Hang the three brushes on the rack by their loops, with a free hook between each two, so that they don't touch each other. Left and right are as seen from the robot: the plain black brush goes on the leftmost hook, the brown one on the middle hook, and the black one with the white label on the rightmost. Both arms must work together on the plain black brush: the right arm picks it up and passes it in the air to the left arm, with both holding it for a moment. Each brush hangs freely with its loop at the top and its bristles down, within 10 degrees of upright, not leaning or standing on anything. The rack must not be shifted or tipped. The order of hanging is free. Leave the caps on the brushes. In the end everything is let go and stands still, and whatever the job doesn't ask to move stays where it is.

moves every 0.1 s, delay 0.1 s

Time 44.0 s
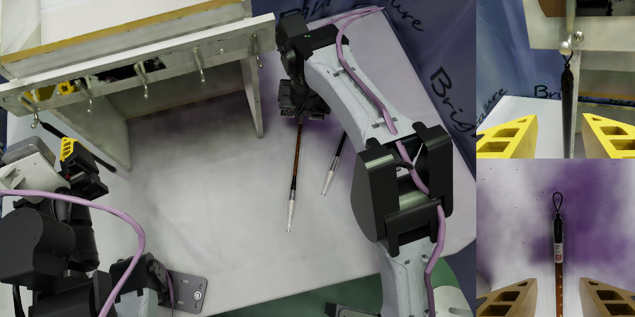C569 R515666334500599510599502484031 L416608299462515591592501538032

L506525492479502494500
L505525490479501494500
L506520488480501494500
L505515490484501495500
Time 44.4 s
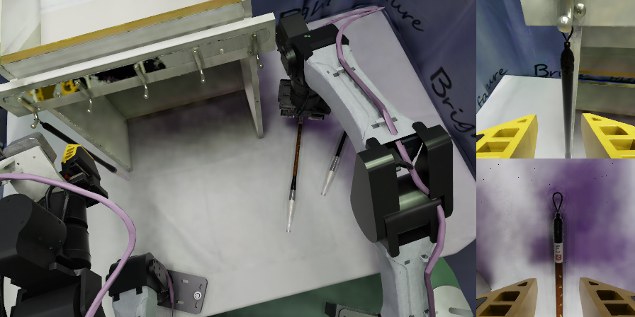C569 R515666334500599510599502484031 L417611297463531588593502538032

L505516489484501495500
L504516488483500495500
L504513490485500495500
L503512492489500496500
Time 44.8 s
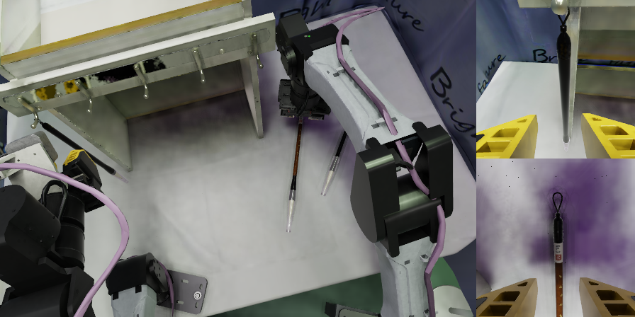C569 R515666334500599510599502484031 L418612295465542584593504537032

L503512493492500497500
L502510494493500497500
L502508495494500498500
L502507495495500498500
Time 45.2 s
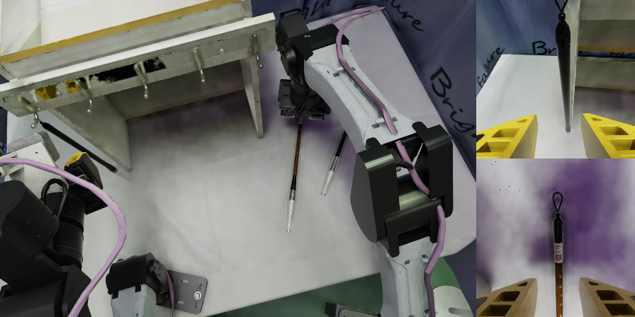C569 R515666334500599510599502484031 L419614294466546582593504536032

L502506496496501498500
L501506496496500498500
L502506496496501498500
L503506497496501498500
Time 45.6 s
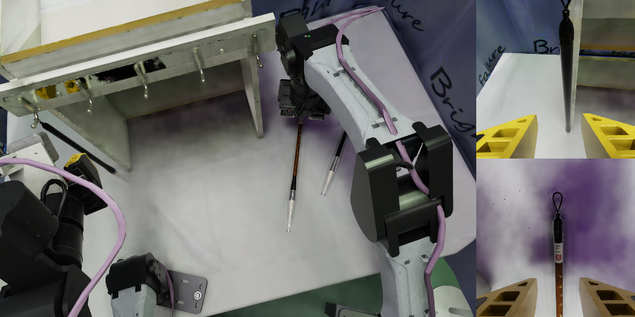C569 R515666334500599510599502484031 L418614294465546581593504537032

L504506497496501498500
L504506497496501498500
L503506497496501498500
L502506496496500498500
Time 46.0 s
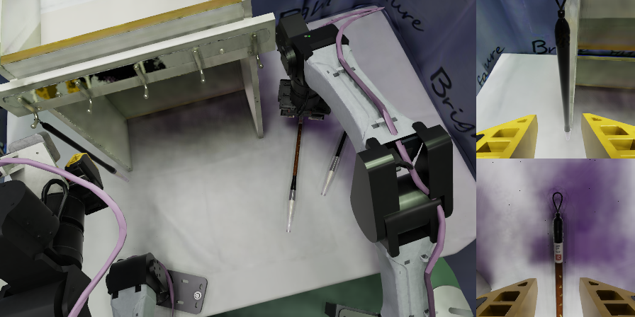C569 R515666334500599510599502484031 L419614294466546582593505536032

L501506496496500498500
L502506496496500498500
L502506496496500498500
L502506496496500497500
L501506496496500498500
L502506496496500498500
L502506496496500498500
L502506496496500497500
L502506496496500498500
L502506496496501498500
L502506496496501498500
L503506496496501497500
L504506497496501498500
L504506497496501498500
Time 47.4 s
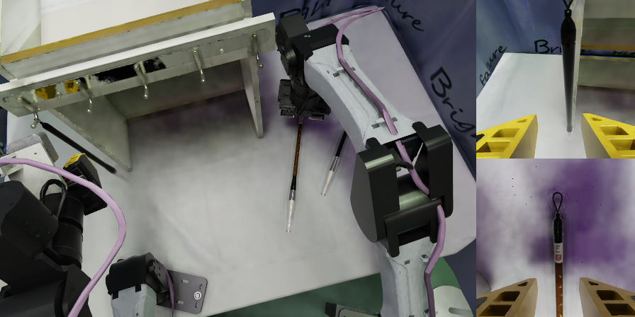C569 R515666334500599510599502484031 L418614294465546581593505538032

L504506497496501498500
L502506496496500497500
L501506496496500497500
L502506496496500497500
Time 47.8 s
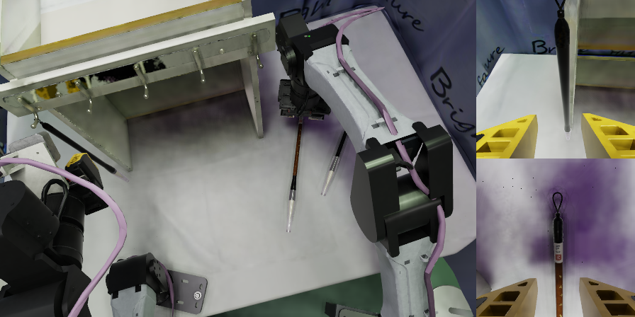C569 R515666334500599510599502484031 L419614294466546582593505536032

L502506496496500498500
L504506497496501498500
L503506497496501498500
L503506497496501497500
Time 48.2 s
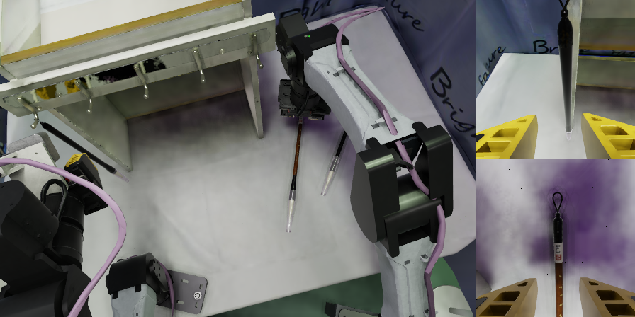C569 R515666334500599510599502484031 L418614294465546582593505537032

L502506496496500497500
L503506496496501497500
L502506496496500498500
L503506496496500498500
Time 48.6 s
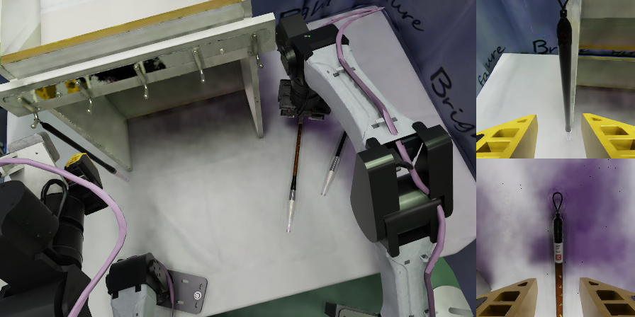C569 R515666334500599510599502484031 L418614294465546582593505537032

L503506497496501498500
R500503500 L503506497496501497500
R500506499 L502506496496500497500
R500507499 L502506496496500497500
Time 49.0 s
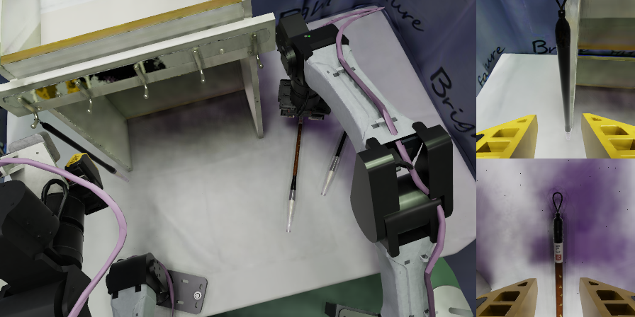C569 R515666334500599510599502484031 L418614294465546582593505537032

R500510499 L503506496496500498500
R500512500 L503506497496501498500
R499511500 L502506496496500497500
R499512500 L502506496496500497500
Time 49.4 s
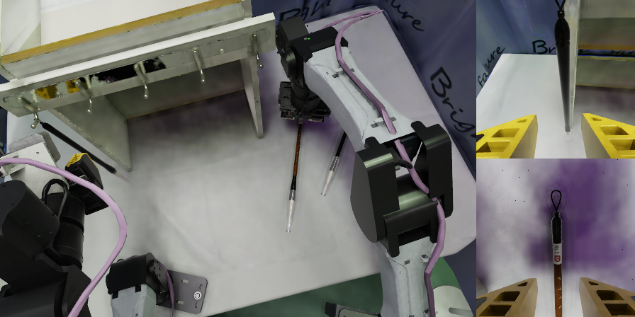C569 R515668333500600510599501484031 L419614294466546582593505536032

R499513501 L502506496496500497500
R499512501 L502506496496500497500
R499512501 L502506496496500497500
R499514501500501500500 L502506496496500497500
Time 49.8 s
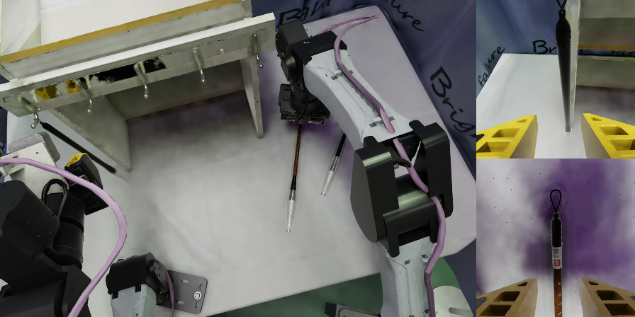C569 R515670333500599510599502484031 L418614294465546582593505537032

R499514500 L502506496496500497500
R499515501 L502506496496500497500
R500516500 L503504497497501498500
R500515500 L503503498497501498500
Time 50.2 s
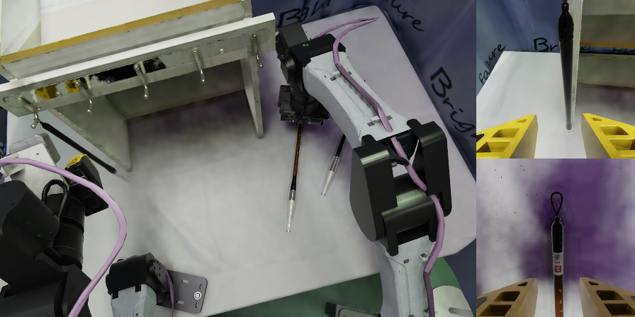C569 R515672334500599510599502484031 L418614293465547581593505537032

R500516500 L503503498497501498500
R500516501 L503502498498501498500
R500515500 L503502499498501498500
R500516500 L503502499498501498500
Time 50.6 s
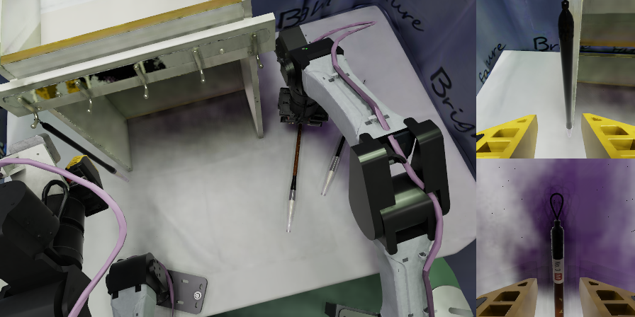C569 R515674334500599510599502484032 L418615293465548581593505537032

R500516500 L503502499498501498500
R500515500 L502502499498501498500
R500516500 L502502499498501498500
R500516500 L503502499
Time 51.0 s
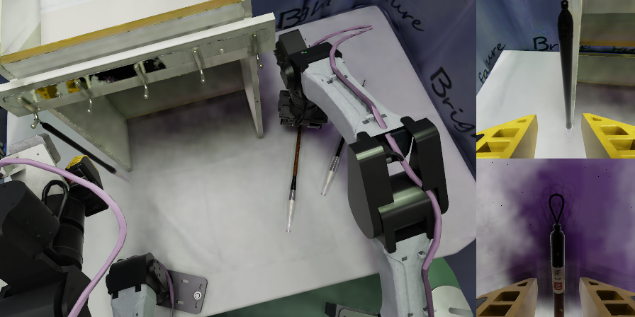C569 R515677334500600510599502484032 L418615293465548581593505537032

R500515499 L502503499
R500500500 L502502499
L502502499
R500499500 L502502499
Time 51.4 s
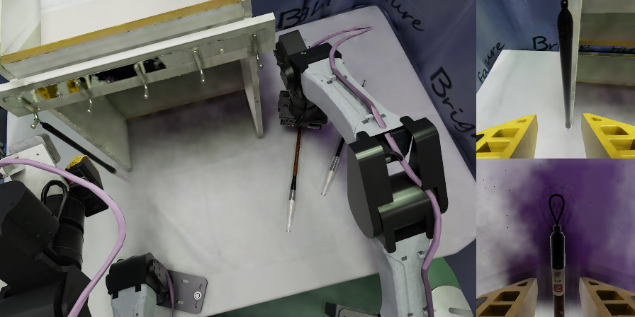C569 R515677334500600510599502484032 L419615293466548581593504537032

L502502499
R500500500500500500468 L502502499
R500500501500500500468 L502502499
R500500501500500500488 L502502499
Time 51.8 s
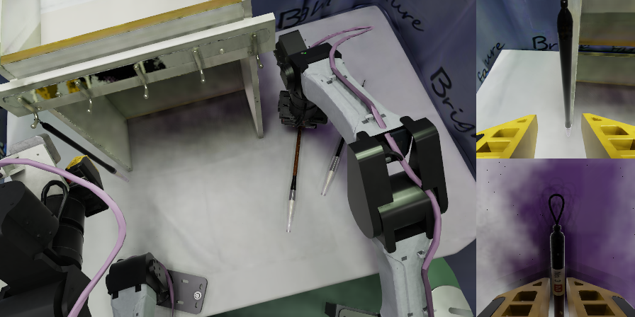C569 R515677334500600510599502484010 L419615293466548581593504537032

R499500501500500500493 L502502499
R499500501501500500493 L502502499
R499500502501500500493 L502502499
R500500501
R500500500
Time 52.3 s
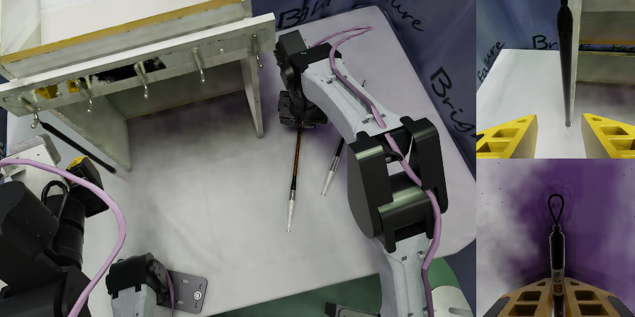C569 R515677334500600510599501484008 L419615293466549580593504537032

R500496499
R500492498
R499482496
R498472495
R498462494
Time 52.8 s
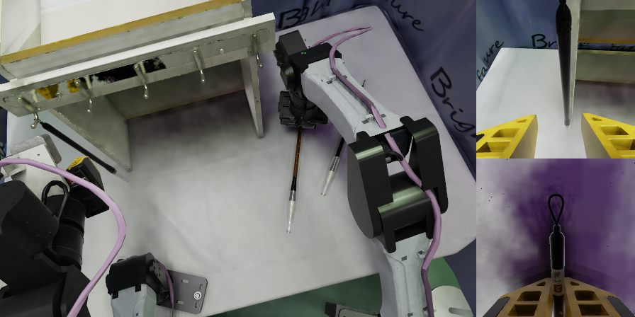C569 R515677333500600509599501484008 L419615293466549580593504536032

R497455494
R496459495503500501493
R496466497504500501493
R496476498504500501493
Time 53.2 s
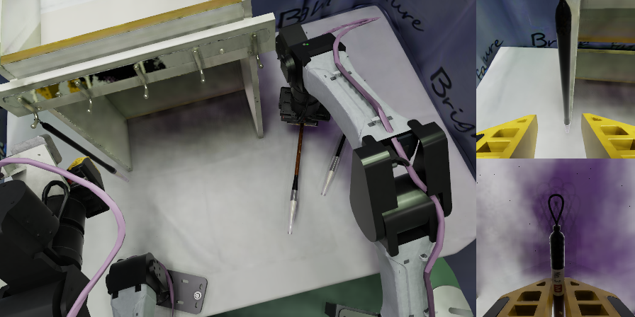C569 R516670332501600508599500484008 L419615293466550580593504536032

R496483498503500501493
R496484499503500501493
R496484499503500501493
R496484499503500501493
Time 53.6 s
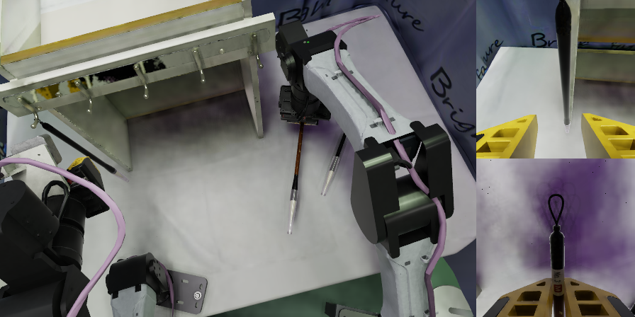C569 R516669332501600508599500484008 L419615293466550580593504536032

R496483500504499501493
R496483500504499501493
R496484500504499501493
R496483500504499501493
R496484500504499501493
R496483500504499501493
R496483500504499501493
R496483500504499501493
R496484500504499501493
R496484500504499501493
R496485500503500501493
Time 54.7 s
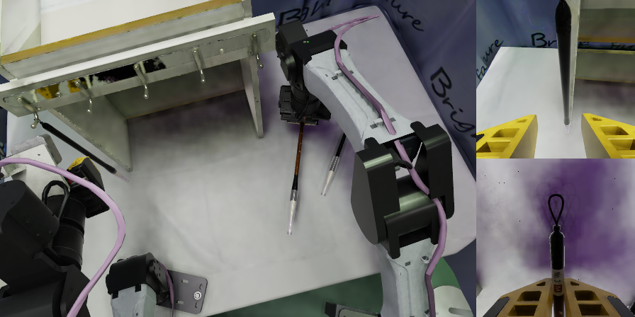C569 R515668331501600508599501484008 L419615293466550580593504536032

R497489500
R498490500
R498490500
R498490501
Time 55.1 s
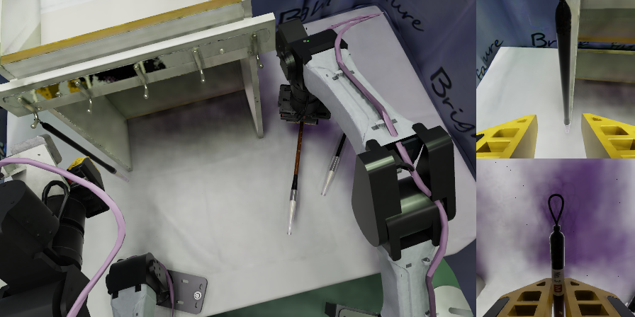C569 R515667331501600508599501484008 L419615293466550580593504536032

R497490501
R497490501
R497490501
R500479501506499504493
R503467501509499507493
R508455498515498511493
R511448498520497515493
R512449498524496516493
R509452500527495516493
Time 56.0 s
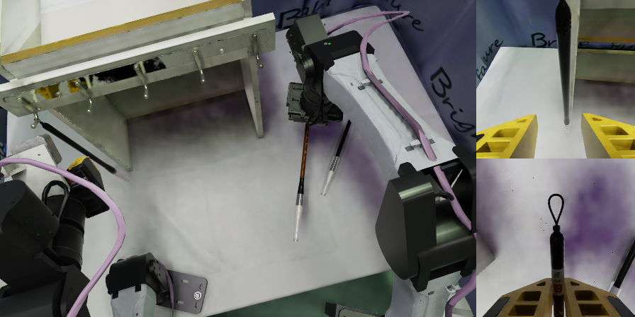C569 R519656327493598518598510485008 L419615293466550580593504536032

R498454500529493513493
R490453499530492511493
R482448499532493509493
R478444498533494507493
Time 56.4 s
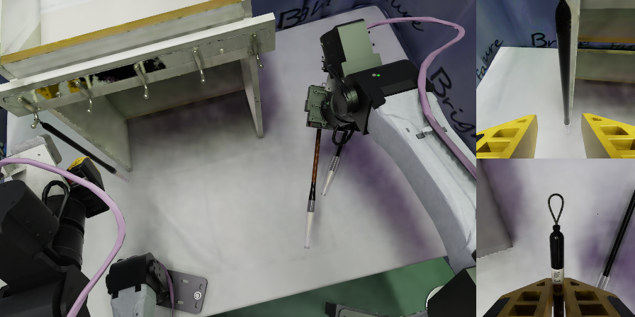C569 R522644322482590540597523492008 L419615293466550580593504536032

R470439494533495506493
R469437492533496506493
R471435489532499507493
R473434486532502509493
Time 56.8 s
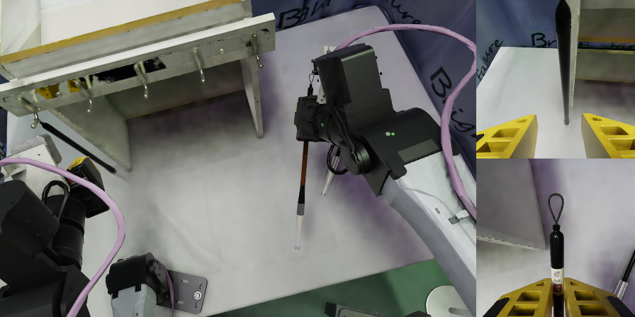C569 R513628316474575561596528507008 L419615293466550580593504536032

R473435485532503510493
R473437485531503511493
R471441489531503510493
R469444492532503510493
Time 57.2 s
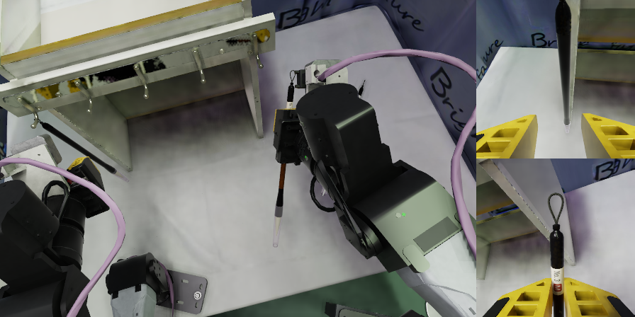C569 R504612307467554578593531518008 L419615293466550580593504536032

R466453496530503507493
R465459499529503506493
R470464503526504505493
R468474505524504501493
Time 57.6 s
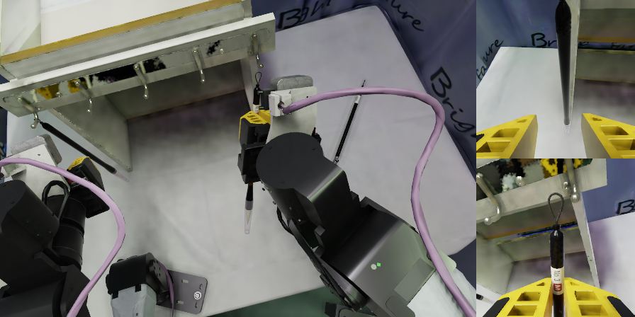C569 R491602302463533587592529528008 L419615293466550580593504536032

R464485506522504498493
R459491503522504496493
R460496500521504495493
R463496498520505496493
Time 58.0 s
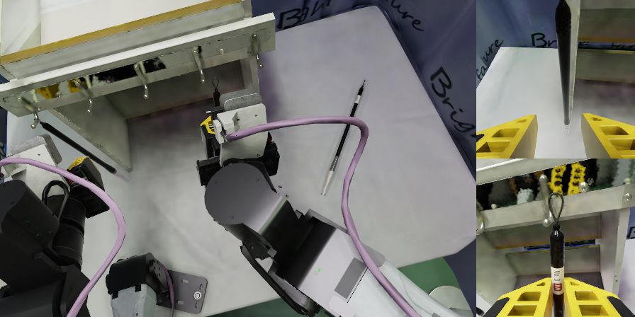C569 R478603302464520591593517533008 L419615293466550580593504536032

R468494497518506497493
R476492498515506499493
R482493498513506500493
R486492499511506501493
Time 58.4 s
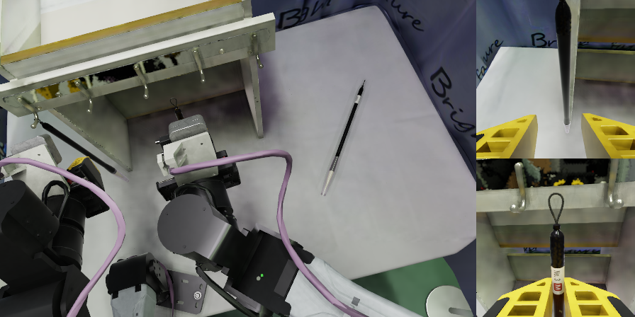C569 R467606300467511594594504533008 L419615293466550580593504536032

R487493498510505502493
R488495498508504502493
R490493500507503503493
R491492501507503504493
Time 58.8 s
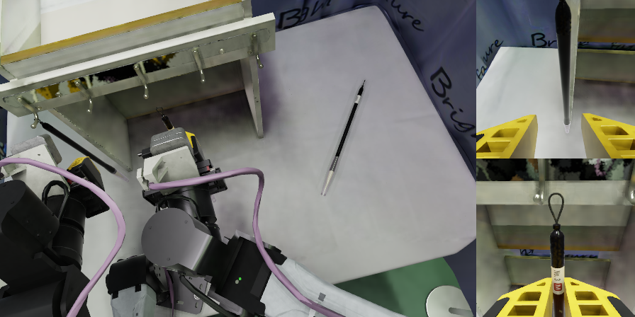C569 R463608299471507595595498530008 L419615293466550580593504536032

R491492502506503504493
R491492502506502504493
R492490503505502505493
R493488505505502506493
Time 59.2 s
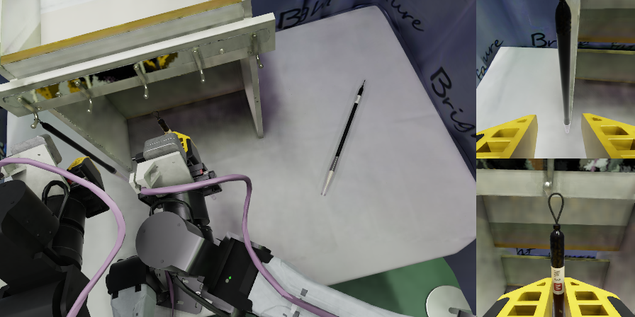C569 R461611300473505596596495527008 L419615293466550580593504536032

R494486504504502506493
R495486503504501506493
R497487502504501506493
R497488502504501506493
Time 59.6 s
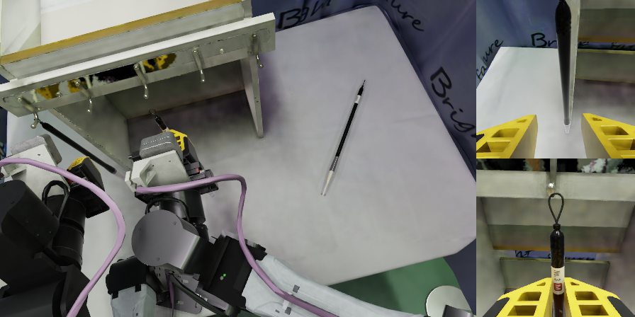C569 R460610300474504597596495526008 L419615293466550580593504536032

R497488502503501506493
R497489501503500505493
R496489501503500505493
R496490501503500505493
R496489501503500505493
R496490501503500505493
R496489501503500505493
R496490501503500505493
R496489501503500505493
R496489501503500505493
R496489501503500505493
R496489501503500505493
R496489501503500505493
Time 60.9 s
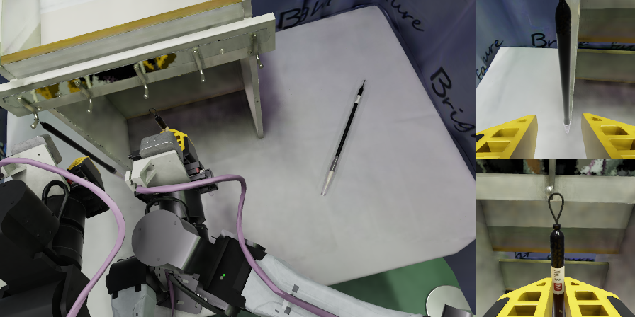C569 R460610301475504597597495525008 L419615293466550580593504536032

R497491501503500505493
R498493500502500504493
R499496500
R499498500
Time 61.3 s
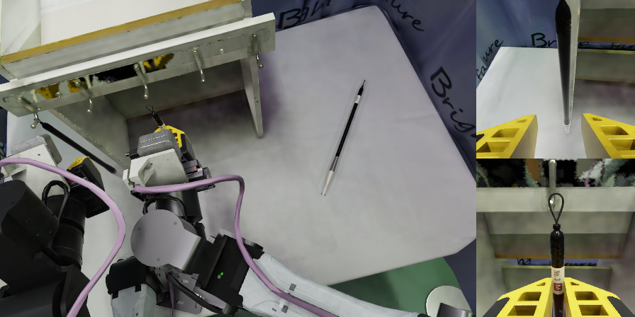C569 R459608301475501597597498525008 L419615293466550580593504536032

hold
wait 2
R498500502
R497501504
R497502506500501500493
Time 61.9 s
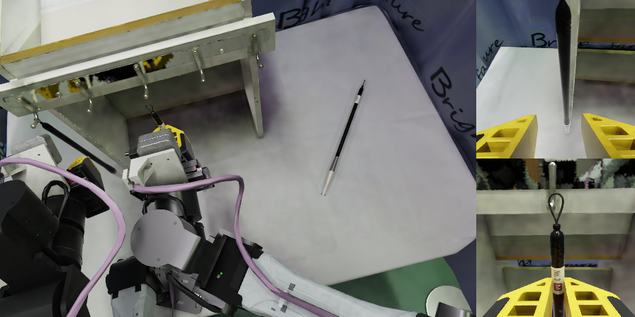C569 R459608301475500597597499525008 L419615293466550580593504536032

R497503507
R498503508
R498503508500501499493
R499502507
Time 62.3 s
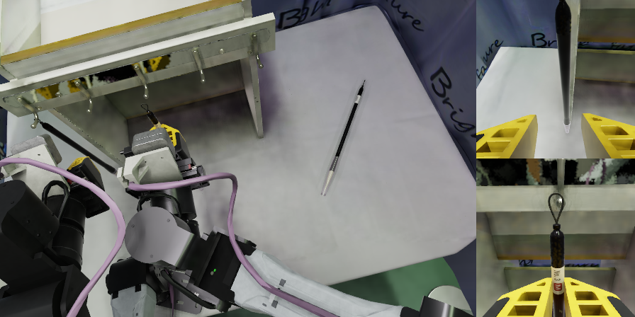C569 R457609302475500597597498525008 L419615293466550580593504536032

R501500506
R503500505
R504500504
R503500504
R503500504
R503500504
R503500504
R504500504
R503500504
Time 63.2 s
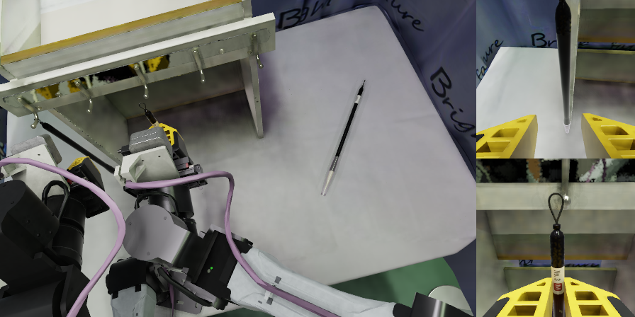C569 R456609303475501597597498525008 L419615293466550580593504536032

R502500503
hold
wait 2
R500500502
R500500502500501500493
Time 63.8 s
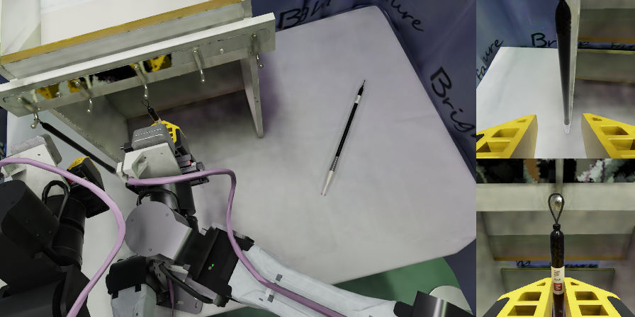C569 R457609304476501597597498524008 L419615293466550580593504536032

R500500503
R500501503
R500501504
R500501504
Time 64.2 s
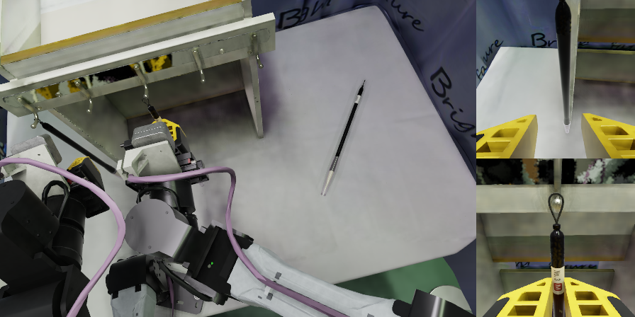C569 R457609304477500597597498523008 L419615293466550580593504536032

R499501504
R498501503499501500493
R498501503
R498501503
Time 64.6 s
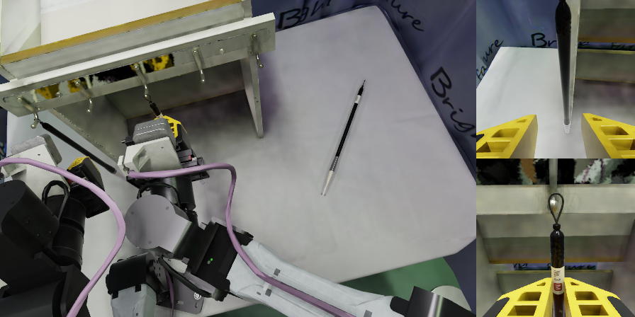C569 R457609306478500598597498522008 L419615293466550580593504536032

R499504504
R499506504
R499507505500501499493
R499507506
